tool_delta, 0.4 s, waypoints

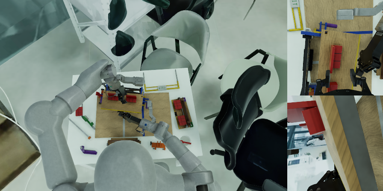R -138 1165 389, -89 17 42, 15 98 -9, 0. L -111 1087 462, 26 96 -8, 5 -10 -99, 44. Camera 1278, 0 92 40, 100 1 0

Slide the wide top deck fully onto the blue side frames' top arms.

R522492501502504498500 L497507504497498500498
